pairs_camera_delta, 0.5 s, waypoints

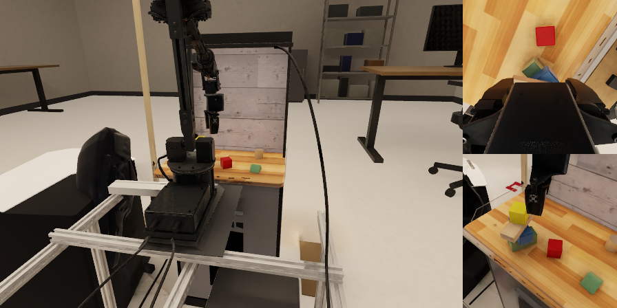R -60 -80 816, 1 93 36, 27 34 -90, 51. Camera 341, -1 -94 -35

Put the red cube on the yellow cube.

position x=+39 y=+49 z=+22 rotation rx=-0.9 ry=-0.8 rz=-0.8 grip=+1
